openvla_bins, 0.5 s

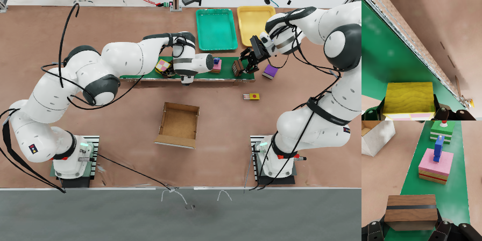R 327 -299 1177, -69 37 62, -19 -92 33, 67. L -90 -296 1184, -62 -11 77, -50 82 -29, 67. Camera 1124, 1 -33 -95

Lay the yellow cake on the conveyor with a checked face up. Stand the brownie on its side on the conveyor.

129 128 128 128 129 127 150 128 128 128 128 128 128 149
